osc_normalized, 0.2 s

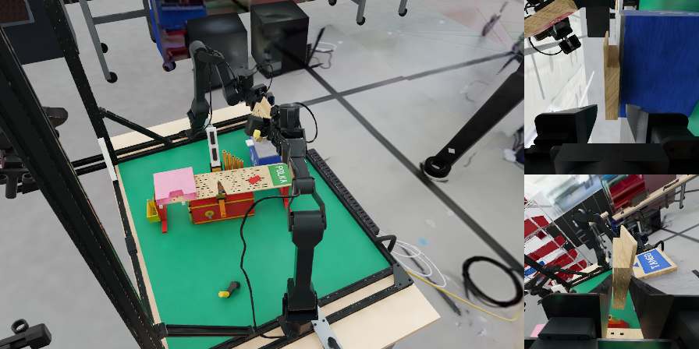R 136 65 295, 0 94 -33, 89 -15 -44, 20. L 250 278 156, 13 -99 0, -1 0 -100, 36. Camera -272 -810 1052, 29 64 -71, 91 -41 0

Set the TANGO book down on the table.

[0.000, 0.000, 0.000, 0.000, 0.000, 0.000, 1.00, 0.008, -0.063, -0.002, 0.002, -0.003, -0.004, 0.10]
